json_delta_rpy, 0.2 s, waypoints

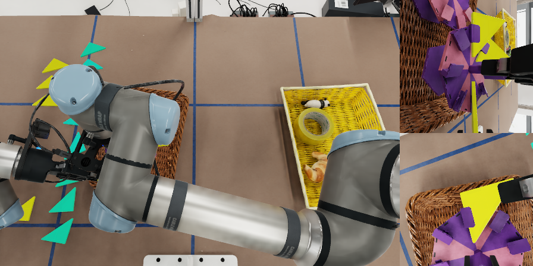R 389 165 160, 0 0 -100, 35 94 0, 27. L 318 230 160, -9 -86 -51, -5 -50 86, 30. Camera 189 -19 812, 35 -1 -94, -1 -100 1

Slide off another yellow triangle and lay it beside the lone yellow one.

{"right": {"position": {"x": 0.2, "y": 0.9, "z": -0.1}, "rotation": {"roll": 0.0, "pitch": 0.0, "yaw": 0.2}, "grip": 0.00}, "left": {"position": {"x": -1.2, "y": -11.6, "z": -6.4}, "rotation": {"roll": 0.1, "pitch": 0.1, "yaw": 0.1}}}
